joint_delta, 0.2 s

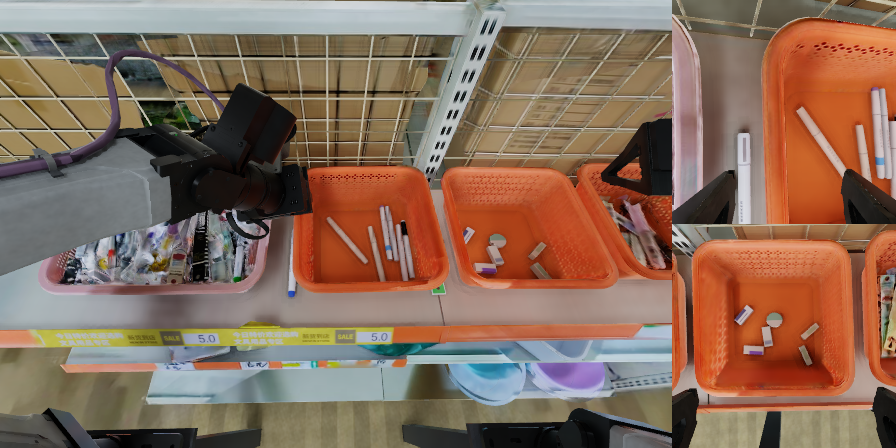R joints -13 75 91 -79 -5 -11, 274 -356 301, 46 -2 -89, -1 -100 1, 90. L joints -36 97 71 -31 -4 -39, 357 67 141, 48 -27 -83, -1 -95 30, 53. Camera 53 4 553, 53 -2 -85, -1 -100 1

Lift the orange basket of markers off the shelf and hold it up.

L498517495508494495499
